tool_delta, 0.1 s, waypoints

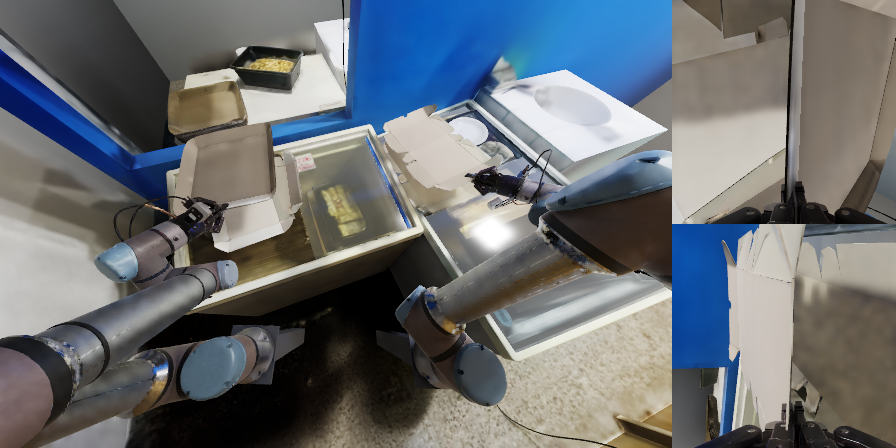R 548 615 538, -63 38 68, 26 92 -28, 2. L -395 549 355, 26 51 82, -18 -81 56, 3. Camera 749, -1 89 46, 100 1 0

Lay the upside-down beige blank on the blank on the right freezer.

R517567490499505504498 L500500500500502501497
